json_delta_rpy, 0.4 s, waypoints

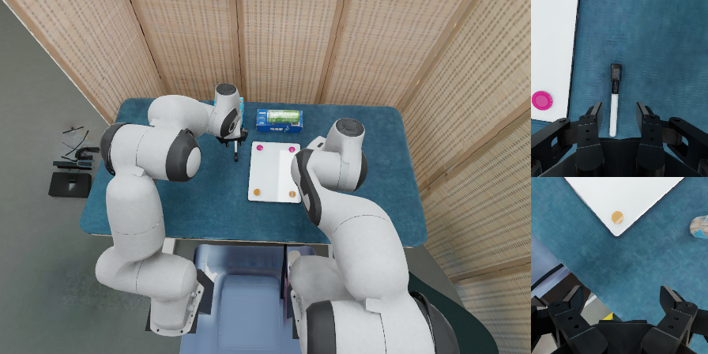R 329 -245 235, 1 0 -100, 75 -66 1, 85. L 593 102 68, 0 0 -100, -19 98 0, 39. Camera -119 -45 1124, 47 0 -88, 4 -100 2

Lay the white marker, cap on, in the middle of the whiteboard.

{"right": {"position": {"x": -0.1, "y": 0.0, "z": -0.1}}, "left": {"position": {"x": 9.3, "y": -4.5, "z": -7.8}, "rotation": {"roll": 0.0, "pitch": 0.0, "yaw": -4.3}}}
